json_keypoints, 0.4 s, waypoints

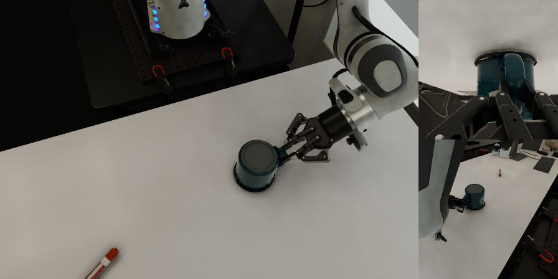R 512 96 57, 0 -84 -54, 100 1 -2, 23. Camera 832 -216 825, -47 18 -86, 35 94 0
{"arm": {"points": [512.3, 197.0, 122.3, 490.3, 96.1, 57.5, 533.4, 96.5, 56.6]}}

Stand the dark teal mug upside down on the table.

{"arm": {"points": [517.7, 198.7, 125.1, 505.1, 97.0, 61.6, 529.9, 97.0, 61.5]}}
